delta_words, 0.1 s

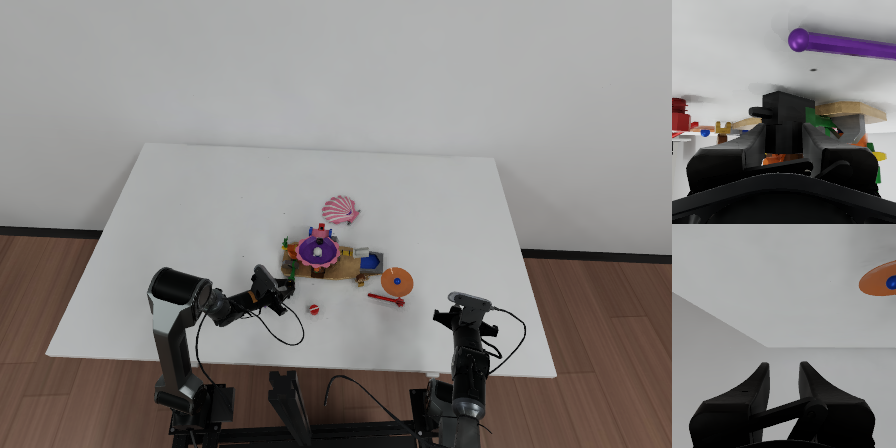R 343 877 360, 27 58 77, -95 5 29, 23. L -119 1012 475, 66 51 55, -64 0 77, 30. Camera 1053, 2 82 57, 100 -3 0

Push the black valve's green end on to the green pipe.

R right 0 close 1 L right 1 away 6 tipaway 0 close 10
